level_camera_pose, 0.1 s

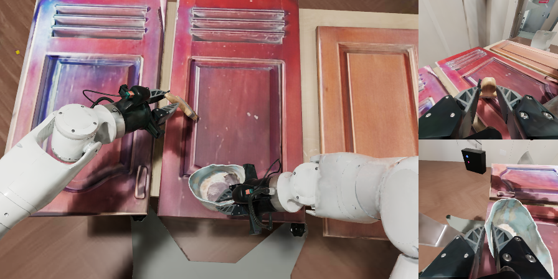R 32 875 116, -71 71 -6, -7 1 100, 8. L -92 834 350, 68 55 50, 62 -5 -78, 27. Camera 1001, 0 96 29, 100 0 0
R508719279429571494493501600008 L477708337568555550562495422027

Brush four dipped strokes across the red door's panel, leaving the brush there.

R508719279429571494493501600004 L481709337568555549562494422000
